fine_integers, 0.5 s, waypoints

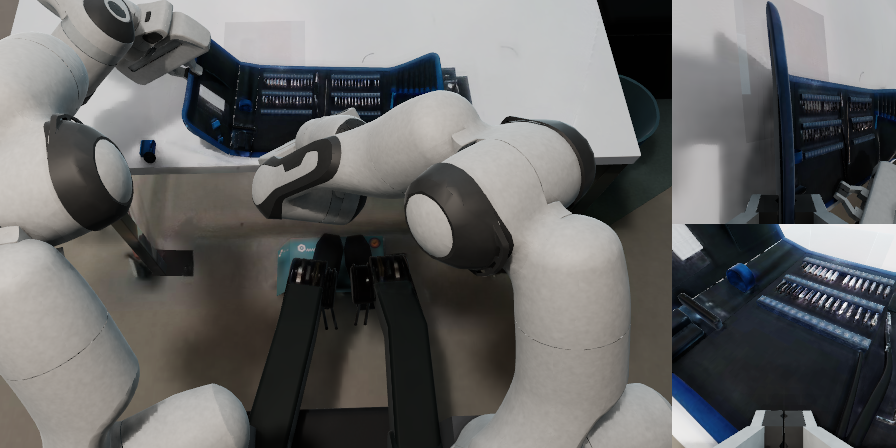R 586 80 17, 49 34 -80, 52 -85 -5, 1. L 689 280 117, -1 -60 -80, -9 -80 60, 8. Camera -18 29 986, 40 -1 -91, -3 -100 0
58587,8042,1722,-26956,-7270,-8755,100,68925,27951,11710,24936,-1102,247,767

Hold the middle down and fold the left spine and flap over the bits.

57587,7766,-1092,-27061,-7577,-8120,0,67895,21204,15973,30026,-869,192,74
